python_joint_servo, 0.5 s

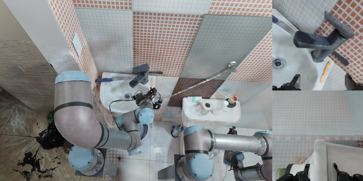R joints 1 4 83 -87 19 -269, 393 -812 -342, 95 -30 0, 0 0 -100, 47. L joints 17 -78 142 -175 -40 76, 444 -13 121, 80 0 -60, 40 -75 53, 88. Camera -85 19 1069, 49 3 -87, 8 -100 0
right.servo_j([0.014, 0.074, 1.449, -1.519, 0.334, -4.701])
right.gripper.move(0.047)
left.servo_j([0.290, -1.358, 2.470, -3.056, -0.691, 1.328])
left.gripper.move(0.088)

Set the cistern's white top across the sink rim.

right.gripper.move(0.048)
left.servo_j([0.217, -1.293, 2.509, -3.154, -0.632, 1.452])
